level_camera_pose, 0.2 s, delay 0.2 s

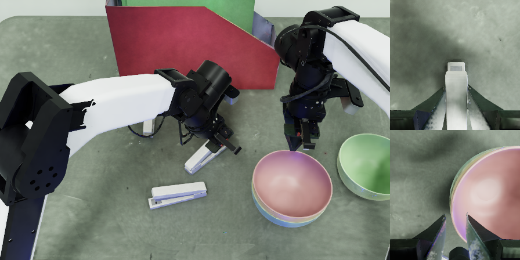R 185 570 420, -2 99 -12, -12 -12 -99, 19. L 43 648 484, 30 91 27, 67 0 -74, 20. Camera 691, 0 78 62, 100 0 0
R546643355498599488488488401019 L511662371530591527567500426020

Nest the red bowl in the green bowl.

R546643355498599488488488401018 L508666369526594523567499426000
